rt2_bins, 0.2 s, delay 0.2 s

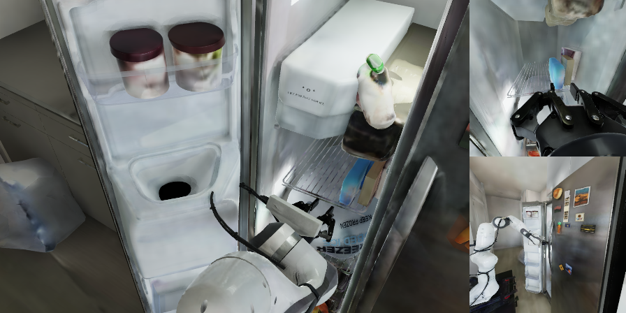R 742 62 90, 98 -14 -14, -14 -99 1, 40. Camera 41 -87 905, 63 38 -68, 51 -86 0

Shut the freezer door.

0 125 129 130 128 130 129 139
